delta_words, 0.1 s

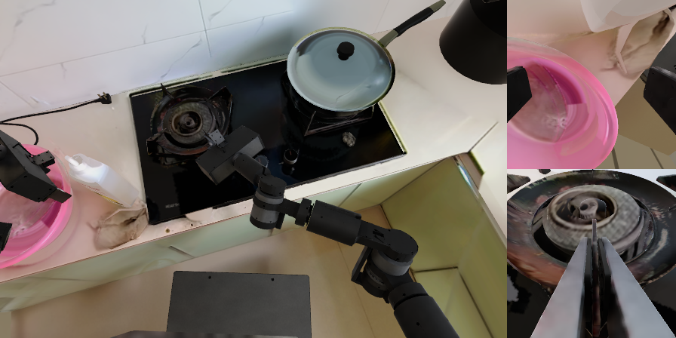R -137 745 392, -55 53 64, 76 1 65, 3. L -482 647 226, 1 100 -2, 72 -3 -69, 86. Camera 832, -2 93 37, 100 2 0

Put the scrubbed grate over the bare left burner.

R down 7 near 1 close 3 L right 0
